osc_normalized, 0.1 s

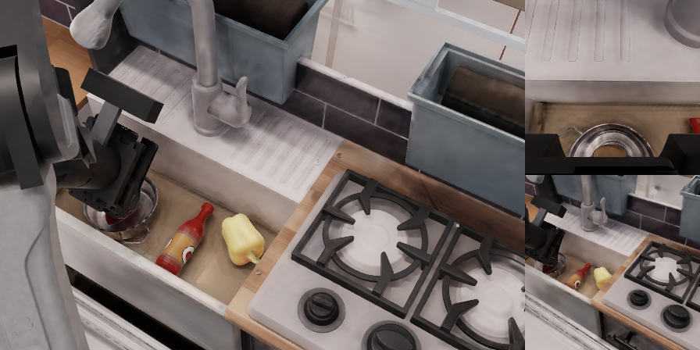R 311 275 66, 59 4 -80, 1 -100 -4, 32. Camera 5 -127 775, 50 30 -81, 52 -85 0

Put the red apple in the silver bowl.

[-0.001, 0.003, 0.000, 0.000, 0.000, 0.000, 0.49]
